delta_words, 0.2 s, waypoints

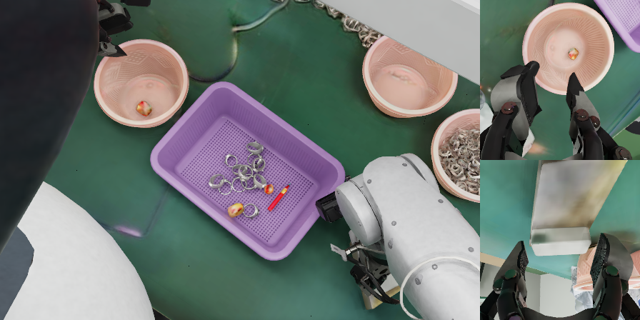R 222 882 113, 20 95 -25, 88 -7 47, 74. L -184 768 446, 42 91 5, 11 1 -99, 27. Camera 949, 0 95 32, 100 0 0

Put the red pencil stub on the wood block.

R left 4 up 30 away 3 tipaway 1 cw 18 close 3 L right 0 close 1
